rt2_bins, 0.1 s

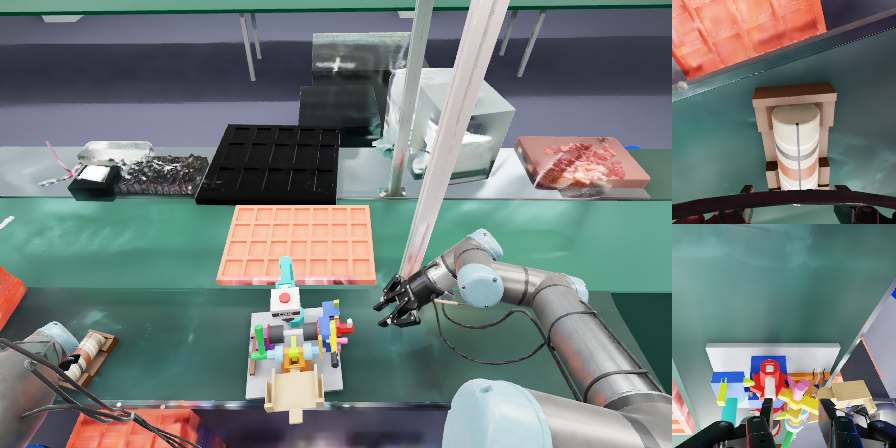R 388 -78 163, -20 68 -70, -97 -22 6, 41. L 277 709 94, 49 -13 -86, 27 96 2, 68. Camera -59 10 974, 68 4 -73, 5 -100 0

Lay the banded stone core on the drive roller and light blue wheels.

0 128 128 128 128 128 128 138 128 129 128 128 128 128 58
